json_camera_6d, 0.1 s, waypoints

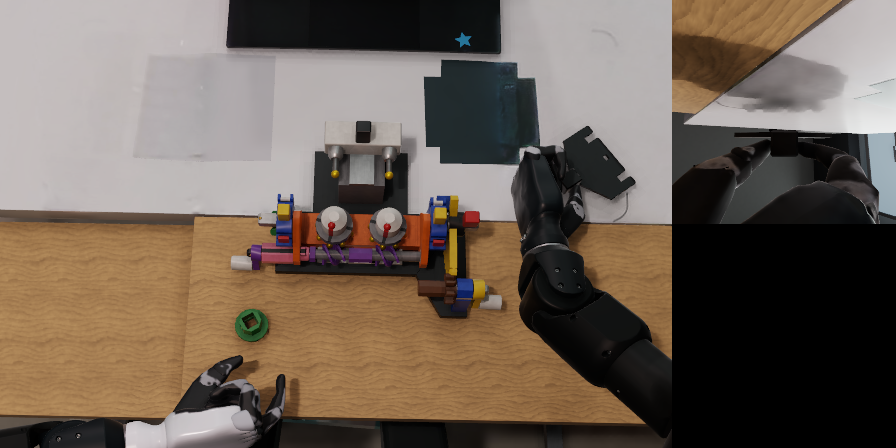R 289 -54 1164, 69 -28 67, -58 -77 28, 19, tips 10 94 162, 10 138 176, -5 100 117, -19 108 113, -38 117 111. L -90 166 1052, 35 -72 60, 91 41 -3, 42, tips 10 98 159, 11 163 162, 26 112 111, 34 109 111, 57 108 108. Camera 1117, 0 -35 -94
{"right": {"position": [0.289, -0.054, 1.164], "rotation": [-0.434, 0.581, 0.689, -0.577, -0.766, 0.282], "gripper": 0.019, "thumb": [0.010, 0.094, 0.162], "index": [0.010, 0.138, 0.176], "middle": [-0.005, 0.100, 0.117], "ring": [-0.019, 0.108, 0.113], "little": [-0.038, 0.117, 0.111]}, "left": {"position": [-0.090, 0.166, 1.052], "rotation": [0.222, -0.557, -0.800, 0.910, 0.413, -0.035], "gripper": 0.042, "thumb": [0.010, 0.098, 0.159], "index": [0.011, 0.163, 0.162], "middle": [0.026, 0.112, 0.111], "ring": [0.034, 0.109, 0.111], "little": [0.057, 0.108, 0.108]}}

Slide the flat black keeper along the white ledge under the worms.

{"right": {"position": [0.291, -0.055, 1.162], "rotation": [-0.429, 0.578, 0.694, -0.569, -0.770, 0.290], "gripper": 0.000, "thumb": [0.010, 0.094, 0.162], "index": [0.010, 0.137, 0.176], "middle": [-0.005, 0.101, 0.117], "ring": [-0.019, 0.108, 0.113], "little": [-0.038, 0.117, 0.111]}, "left": {"position": [-0.090, 0.166, 1.053], "rotation": [0.228, -0.554, -0.800, 0.909, 0.416, -0.029], "gripper": 0.047, "thumb": [0.010, 0.099, 0.159], "index": [0.011, 0.162, 0.162], "middle": [0.026, 0.113, 0.111], "ring": [0.034, 0.109, 0.111], "little": [0.057, 0.108, 0.108]}}
